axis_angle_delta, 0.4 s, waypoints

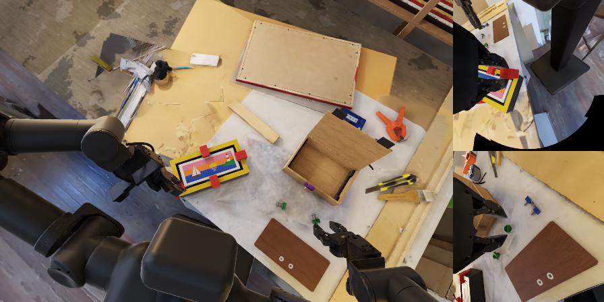R 275 -367 55, 34 18 -92, -47 88 0, 49. L 216 152 122, 0 -35 -94, 59 76 -29, 29. Camera 158 -38 957, 27 9 -96, 36 -93 1

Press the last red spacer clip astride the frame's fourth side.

right position: 0.0 0.0 0.0; rotation: 0.45 0.10 -0.89 0.1; gripper: 4.8
left position: 1.9 2.0 1.2; rotation: 0.45 -0.69 -0.56 20.4; gripper: 0.0
